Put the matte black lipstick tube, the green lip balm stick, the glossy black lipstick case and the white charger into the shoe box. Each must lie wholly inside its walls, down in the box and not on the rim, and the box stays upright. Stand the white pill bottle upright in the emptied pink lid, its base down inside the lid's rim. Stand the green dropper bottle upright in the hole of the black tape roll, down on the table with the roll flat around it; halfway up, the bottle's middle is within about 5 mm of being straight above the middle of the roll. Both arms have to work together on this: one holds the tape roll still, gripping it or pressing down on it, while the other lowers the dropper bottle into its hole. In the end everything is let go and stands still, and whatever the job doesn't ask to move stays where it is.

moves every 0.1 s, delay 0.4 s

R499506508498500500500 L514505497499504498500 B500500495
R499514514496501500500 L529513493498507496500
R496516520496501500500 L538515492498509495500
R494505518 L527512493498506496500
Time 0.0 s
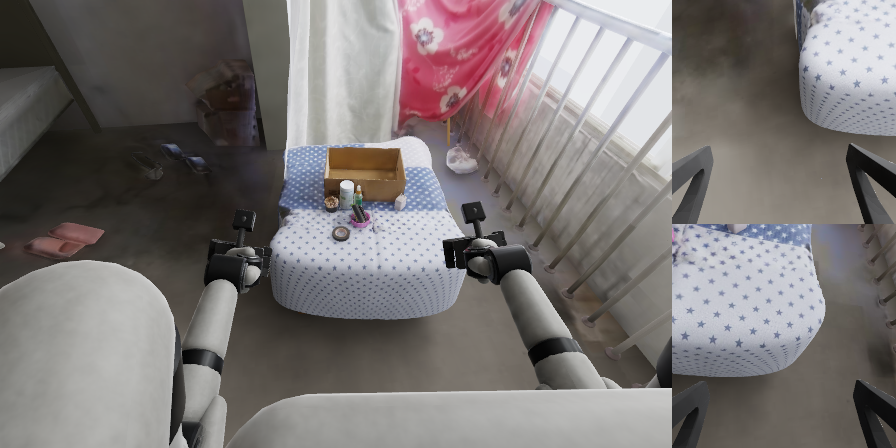C546 R579657383509567574598481505089e572603267 L441660379486567573598521499089e453605262

R495506517497500501500 L525513492497506496500
R497512518496501501500 L531513492498508496500
R495515520495501501500 L539516491498510495500
R495506517 L525513492498506496500
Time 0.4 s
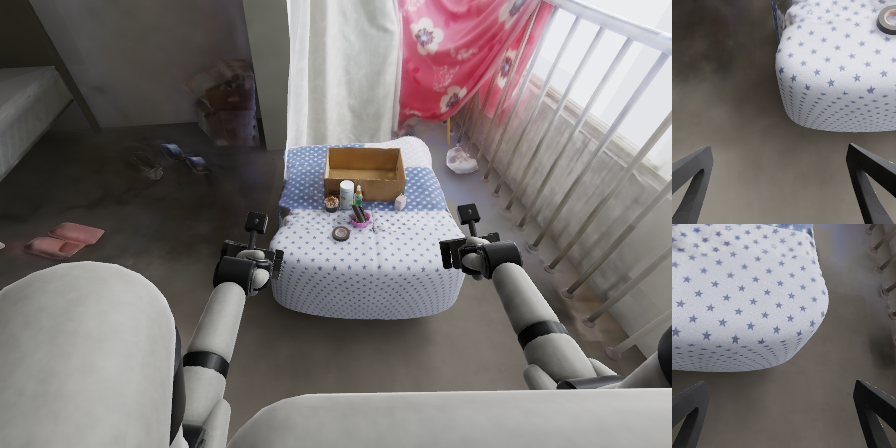C546 R579663388511571570598480505089e569600275 L451663378495569573598517490089e453605262

R493504518498500501500 L523513492497506497500
R494510519497500501500 L531515492497508496500
R489509517497499502500 L538516491497509495500
R479504520499498503500 L521512494498505497500
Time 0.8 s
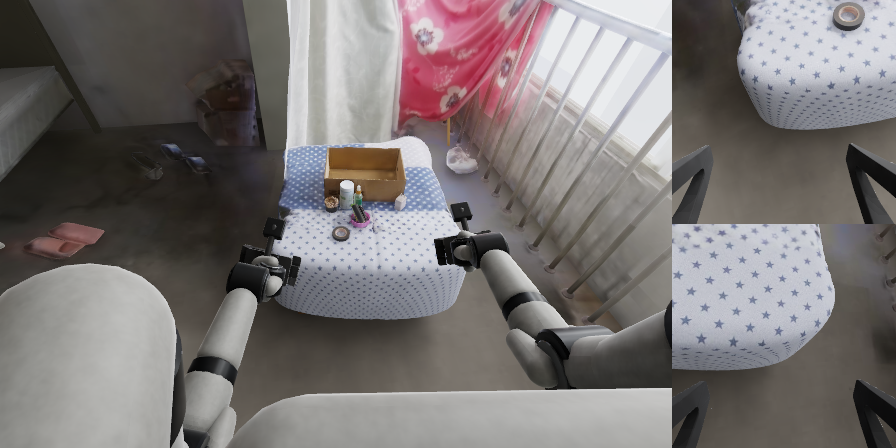C546 R578669393512575565598480504089e565592287 L463666376506569572597512480089e454606261

R484510513498499502500e487516509 L513511496499503498500
R496516508496500500500e490519507 L514516493498504498500
R494516507497499501500 L520518491497505497500
R492513506498499502500 L515515493498504497500
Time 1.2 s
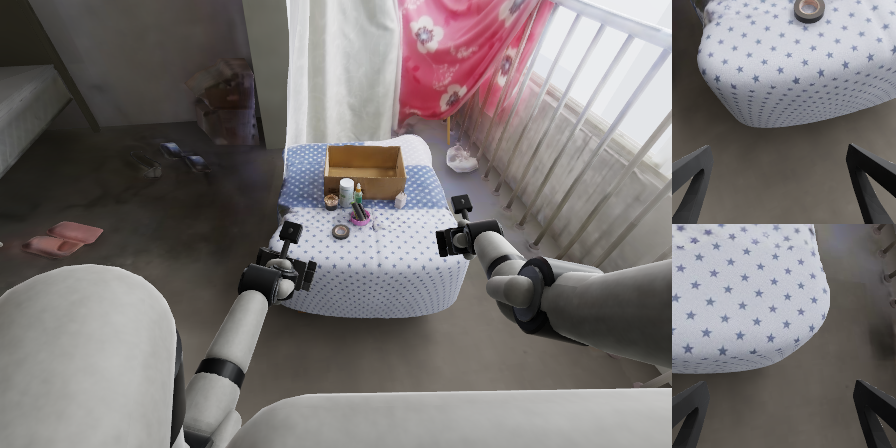C545 R582666404513576564598480504089e563582302 L478665379516570570596507471089e458607264

R494510508498500501500 L511514495499503498500
R496510506 L511513494498503498500
R495511506 L514512494498504498500
R495511505498500501500 L512512495498503498500
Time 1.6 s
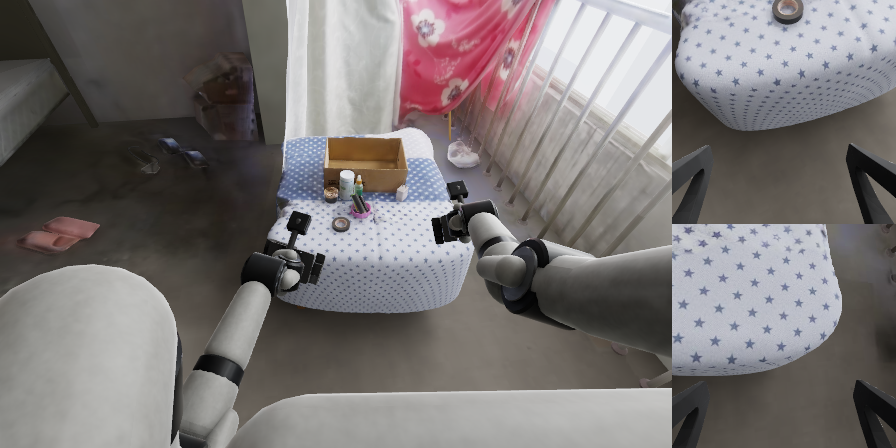C546 R578662406513578561598480504089e557578305 L479659378520570568594505467089e453607264

R496510503 L509511496498503498500
R495508504 L510509497499503498500
R495509503498500501500 L509510495498503499500
R495509502497500501500 L510506497
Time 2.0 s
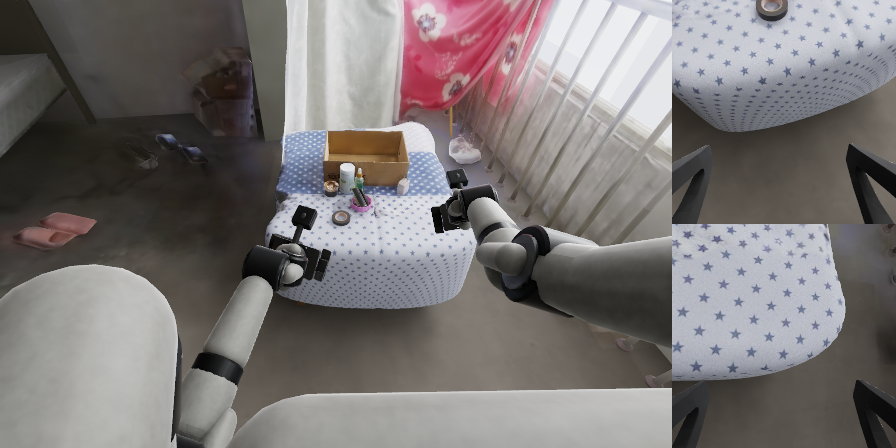C545 R580654408514579560598479504089e559572306 L485652375523571567593503464089e455604263

R495507502 L507506499
R496507500 L504506498
R496507497 L502504498
R496506497 L502502498
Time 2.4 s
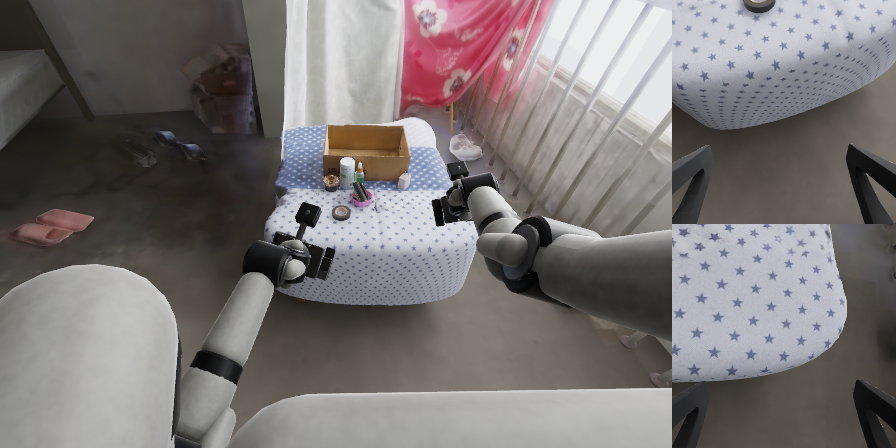C544 R580645414514580559598479504089e559566311 L488644378525571565593502462089e455599266

R496506497 L503502499
R496505498 L503502499
R497504499 L502503499
R499503499 L500502499
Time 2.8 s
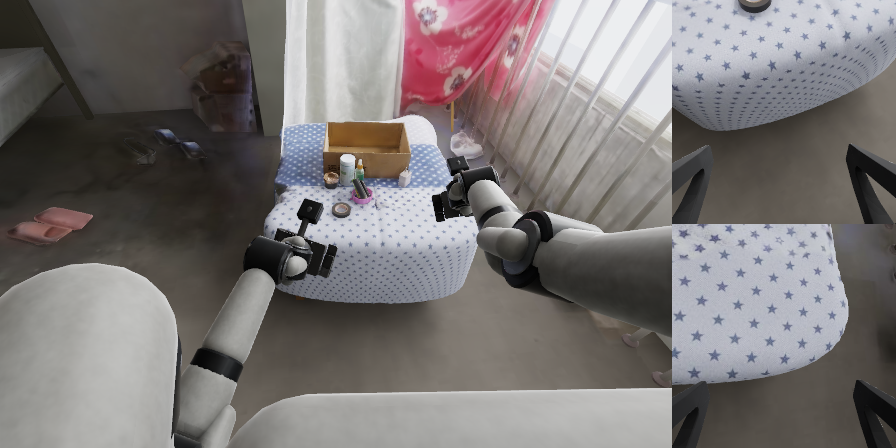C546 R580649409514580559598479504089e559570306 L489648372526571565592501462089e455605261

R499503499
hold
hold
hold
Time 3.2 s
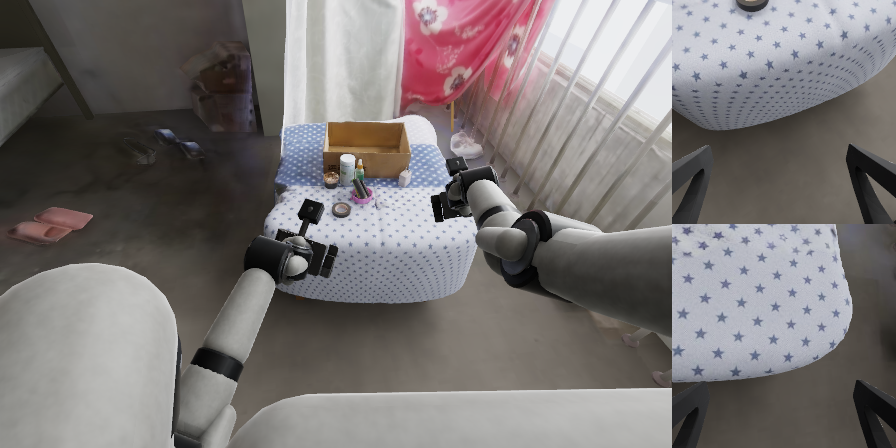C546 R579649408514580558598480505089e558570306 L489648372526572564592501461089e455605261

R502499503501499500500e502501500
R507492510504496498500e504502499
R513482519508492495500e507506497
R520471528513488492500e510509495
R518464532515482489500e514513493
R510460530515476486500e517516490
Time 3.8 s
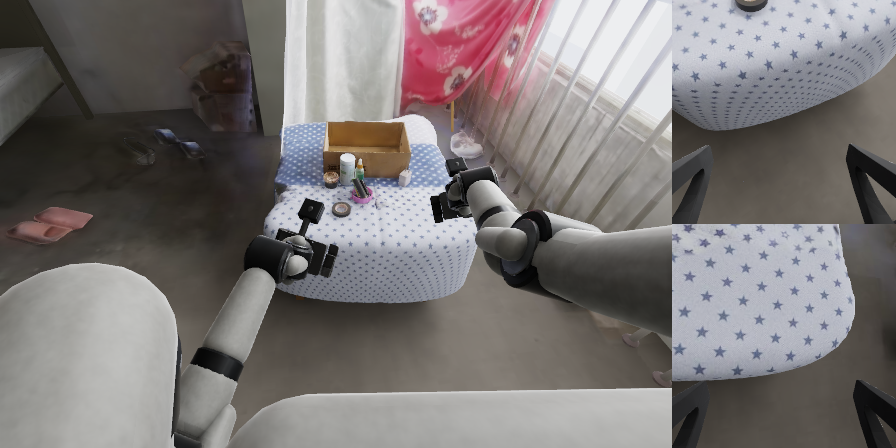C546 R579649409512580558598480507089e559571306 L490648372527572565592501461089e455605261

R499461524513471484500e519519487
R486462518511466481500e521518486
R470468508508461478500e521516485
R454478494505457475500e522518482
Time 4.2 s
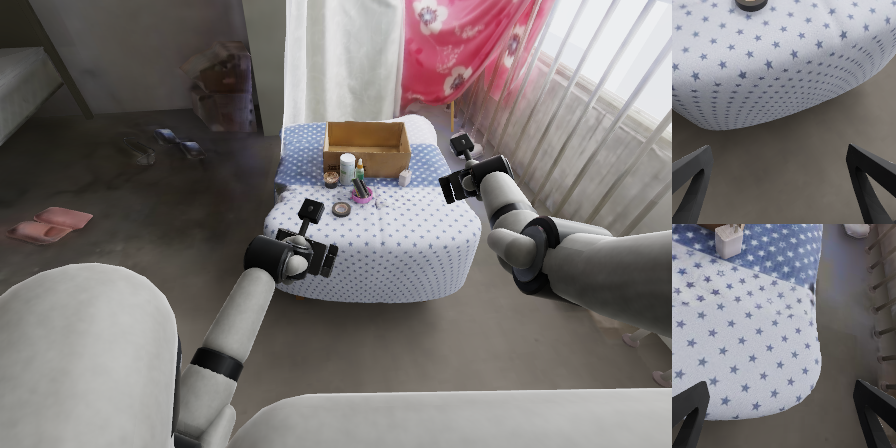C546 R583632422505565576590464525089e564573304 L490648372527572564592501461089e455605261

R444494476500454472500e523519479
R440514458495453469500e524518478
R442530441492452467500e524516477
R449541427489453465500e523515476
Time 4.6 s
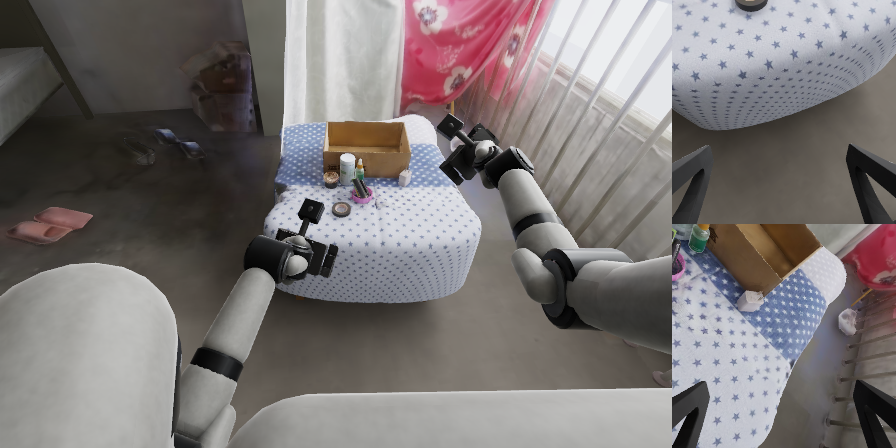C546 R570616427479556580551436558089e571579298 L490648372527572564592501461089e455605261

R461549417488455464500e522513475
R474551412488458464500e521511475
R489549411489460464500e520509475
R500542416490463465500e519508477
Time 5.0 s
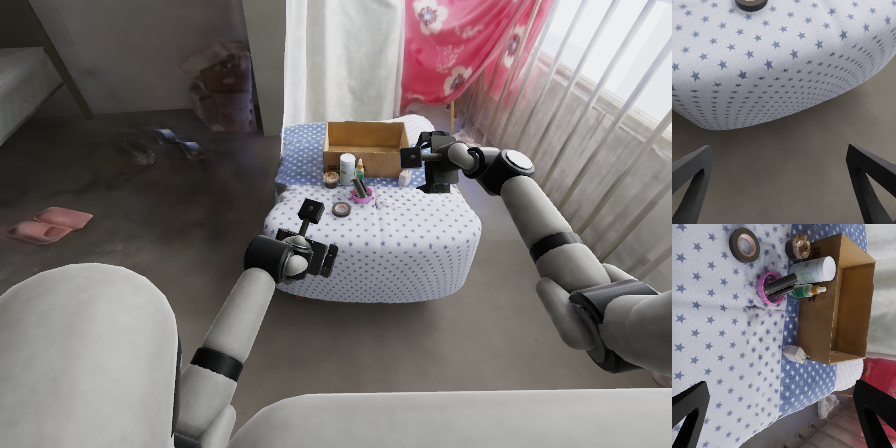C546 R545624405464577553473437573089e580585290 L489648372527572564592501461089e455605261

R507535424492467468500e516506479
R510526435494471472500e515504480
R513520445496476477500e513503483
R513514457497480481500e511502485
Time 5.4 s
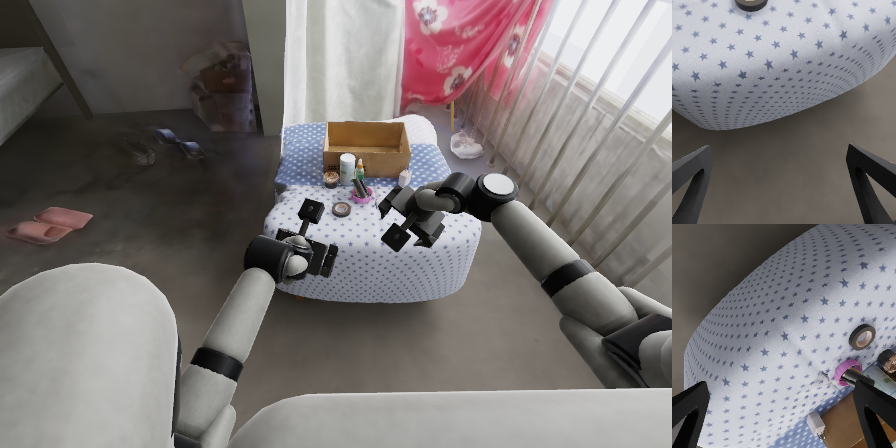C546 R538642371487596525414477545089e588588282 L489648372527572564592501461089e455605261

R510509469498485486500e508502489
R505505482499491492500e504502494
R502503491499496497500e503501497
R501503496
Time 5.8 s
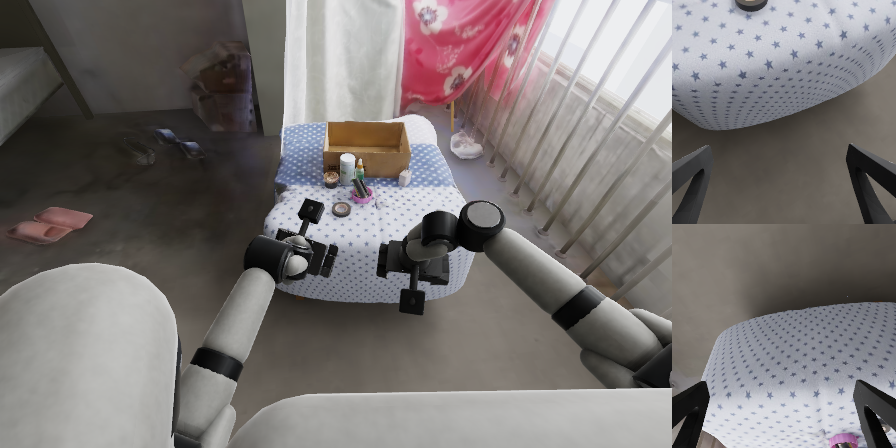C546 R542650349513597520401511512089e592589276 L489648372527572564592501461089e455605261

R500503496
R499503496
R499503496
R499502497
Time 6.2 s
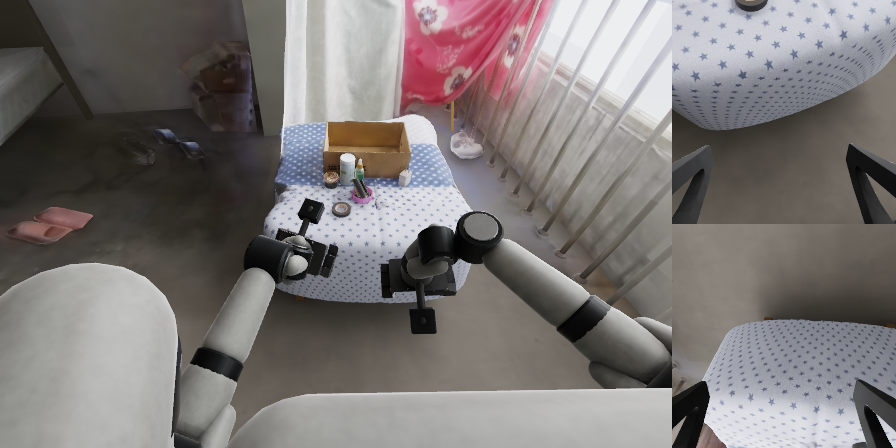C546 R544650345519596520402518506089e594589274 L489648372527572564592501461089e455605261

R500502498
R500502499
hold
hold
hold
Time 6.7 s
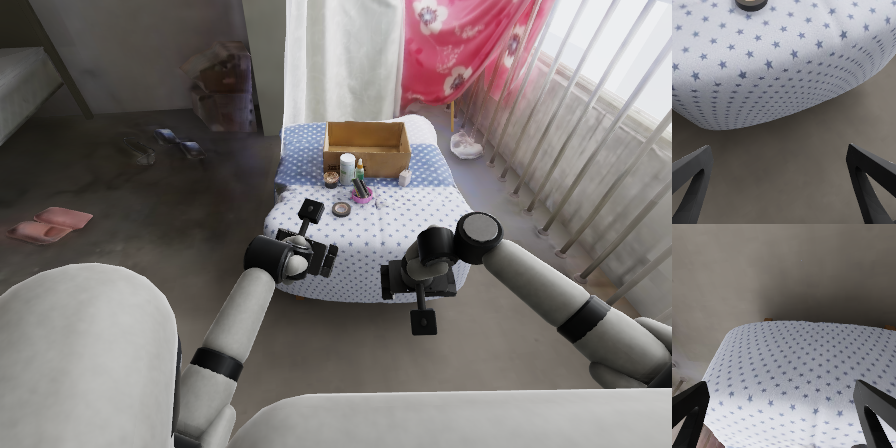C546 R544651345519596520402518505089e594589274 L489648372527572564592501461089e455605261

B504497503
B509495506
B513493509
B516491509
B517490509
B517490510
B517490510
B517490510
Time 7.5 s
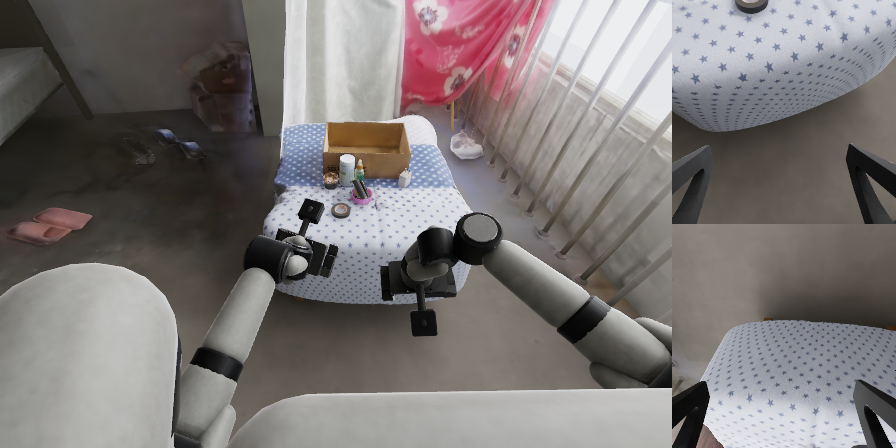C545 R546649351519596520402518504089e596587280 L491646378527572564592501461089e457603267

B517490509
B517490509
B517490509
B517490509
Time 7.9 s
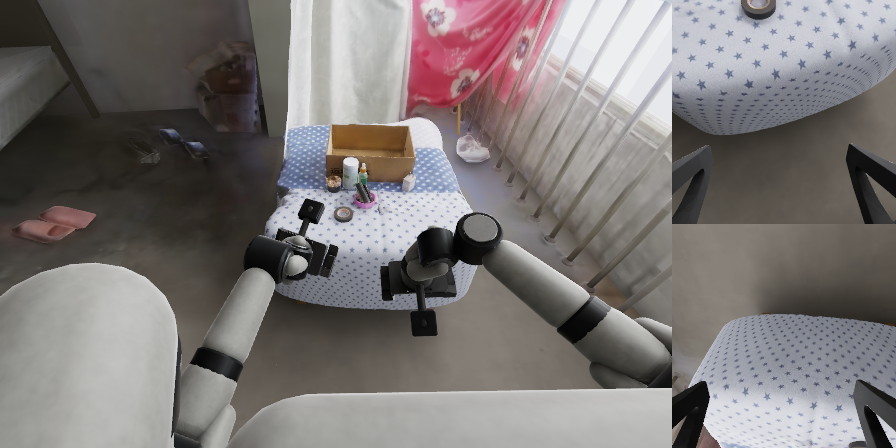C546 R542651346519596520402518504089e593590275 L488648373526572565592501462089e454605262

B517490510
B517490510
B517490510
B517490509
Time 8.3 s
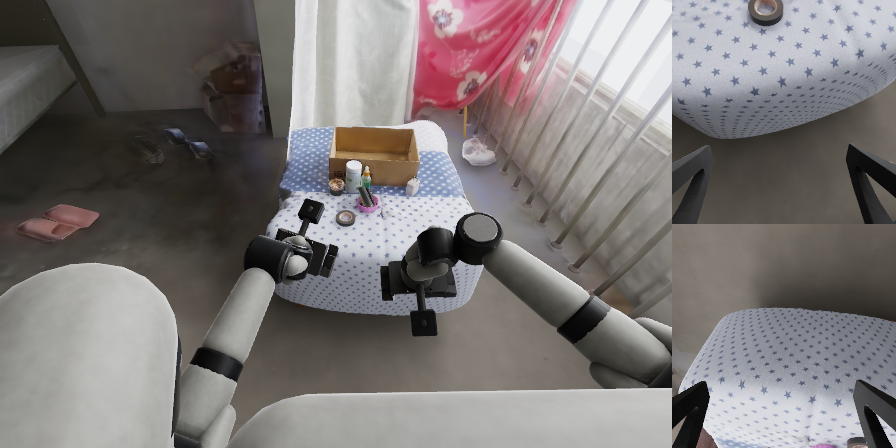C545 R545651347519596520402518504089e595590276 L490648373526572565592501462089e456605262

B517490509
B517489510
B517489510
B517489510
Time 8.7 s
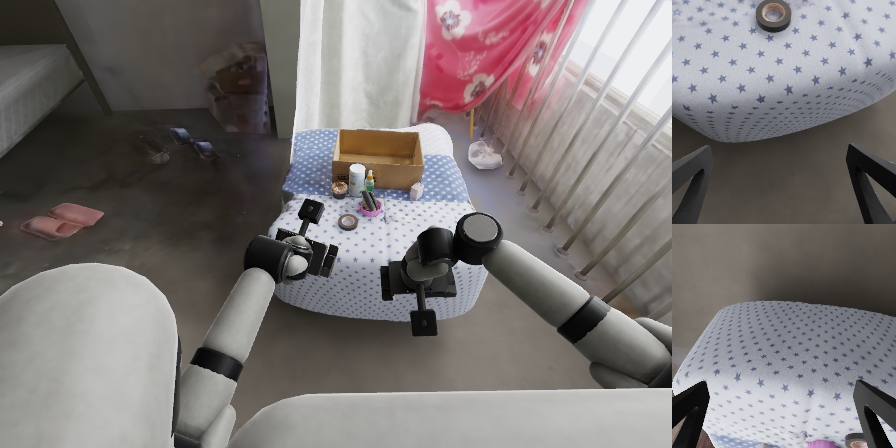C546 R543650342519596520402518504089e593588271 L489646369527572564592501461089e455604259

B517490509
B517490509
B517490510
B517490510
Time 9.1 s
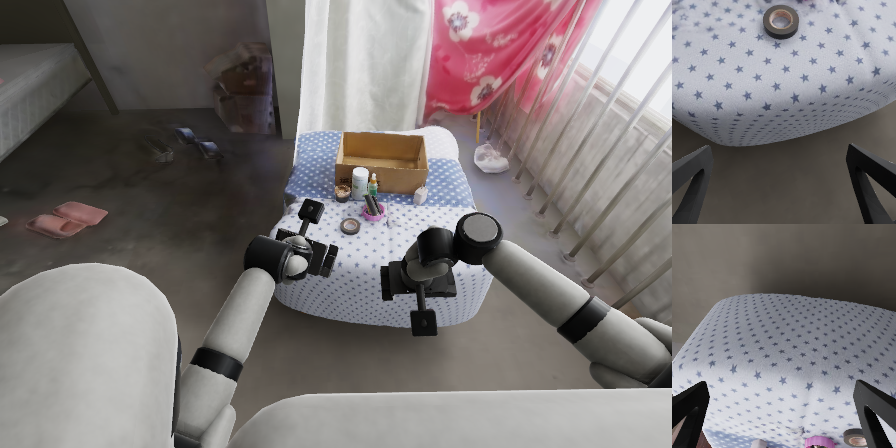C546 R543646348519596520402518504089e594585278 L489643375526572565592501462089e455601264

B517490510
B516490509
B516490509
B516490509
